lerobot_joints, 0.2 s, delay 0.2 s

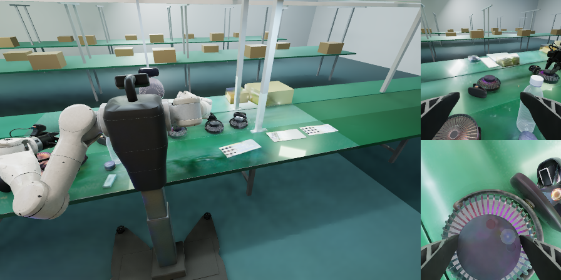R joints -23 -62 20 -43 11 34 62, 580 -203 60, 16 29 -94, 87 -49 0, 77. L joints 147 -70 -159 -125 -47 19 -58, 258 396 283, 88 -39 -26, -40 -92 1, 82. Camera -762 -80 813, 80 -23 -55, -28 -96 1
{"right_j1.pos": -22.5, "right_j2.pos": -61.8, "right_j3.pos": 19.7, "right_j4.pos": -43.1, "right_j5.pos": 11.5, "right_j6.pos": 34.3, "right_j7.pos": 61.9, "right_grip.pos": 93, "left_j1.pos": 146.6, "left_j2.pos": -70.4, "left_j3.pos": -158.9, "left_j4.pos": -125.1, "left_j5.pos": -47.0, "left_j6.pos": 18.6, "left_j7.pos": -57.9, "left_grip.pos": 100}

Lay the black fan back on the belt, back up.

{"right_j1.pos": -22.5, "right_j2.pos": -61.9, "right_j3.pos": 19.9, "right_j4.pos": -43.2, "right_j5.pos": 11.5, "right_j6.pos": 34.1, "right_j7.pos": 61.9, "right_grip.pos": 43, "left_j1.pos": 146.6, "left_j2.pos": -70.4, "left_j3.pos": -158.9, "left_j4.pos": -125.1, "left_j5.pos": -47.0, "left_j6.pos": 18.6, "left_j7.pos": -57.9, "left_grip.pos": 100}
